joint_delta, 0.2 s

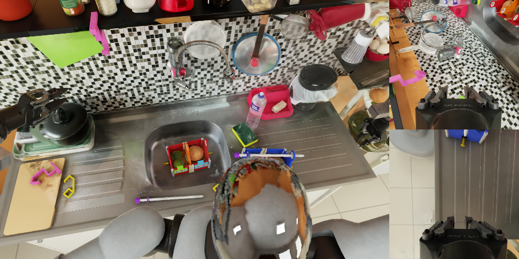R joints -93 -42 41 82 35 17 -76, 441 -491 303, 0 0 -100, 96 29 0, 20. L joints -19 40 7 -103 -39 -39 74, 281 476 629, 87 -30 -40, -26 41 -88, 34. Camera -108 80 1127, 54 7 -84, 12 -99 0

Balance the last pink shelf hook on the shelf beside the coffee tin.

R500500500500500500500501 L463546536415606487500499
